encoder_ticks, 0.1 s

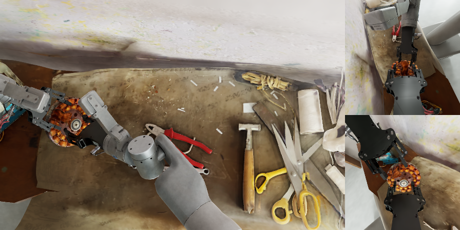R joints 17 -6 -51 -60 21 26 11, 377 218 81, 31 75 -59, 77 -56 -31, 53. L joints -54 53 84 -58 -30 -29 -69, 391 255 143, -12 -69 -71, -96 25 -8, 56. Camera 148 -46 1325, 22 3 -97, 12 -99 0
2244,1983,1463,1369,2285,2342,2177,53,1435,2647,3009,1387,1711,1713,1260,56

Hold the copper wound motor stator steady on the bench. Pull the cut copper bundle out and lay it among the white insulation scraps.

2263,1979,1437,1394,2318,2325,2164,52,1439,2639,3011,1386,1716,1715,1269,55
